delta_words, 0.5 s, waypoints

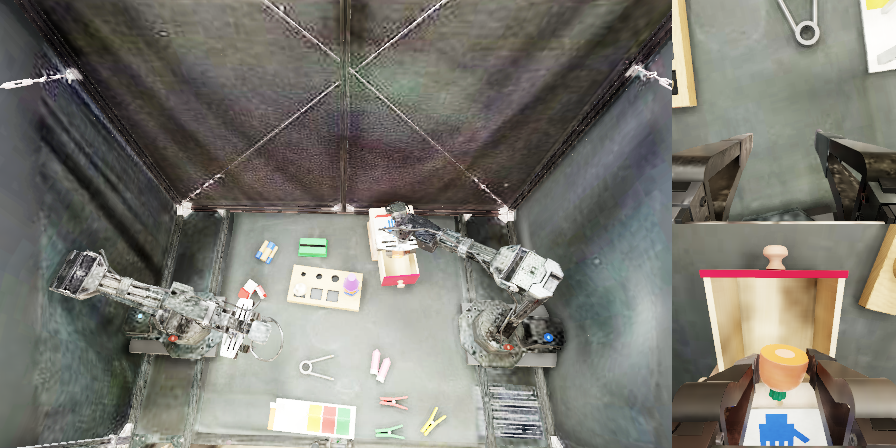R 181 1114 445, -1 100 0, -100 -1 -9, 37. L -238 1089 189, 33 94 -7, -24 1 -97, 53. Camera 1239, -1 90 44, 100 1 0

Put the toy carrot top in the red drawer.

R right 6 down 24 near 3 tipright 1 close 37 L up 1 tipaway 0
